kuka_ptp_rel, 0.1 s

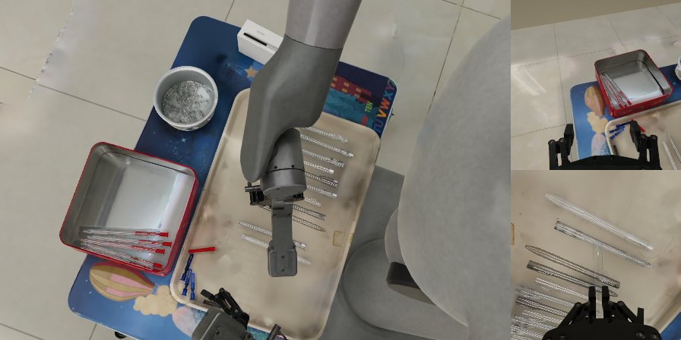R joints 59 10 -125 -83 25 45 24, 233 -24 36, 0 0 -100, 89 45 0, 7. L joints 58 21 1 -128 -11 12 3, 266 212 233, 82 -14 -55, -18 -98 -2, 70. Camera 182 208 1107, 9 -25 -96, -94 -35 0

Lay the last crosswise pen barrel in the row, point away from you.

R: PTP_REL {A1 -0.04, A2 -0.79, A3 -0.37, A4 -0.05, A5 -0.26, A6 0.19, A7 0.14}
R: GRIP(0.0)
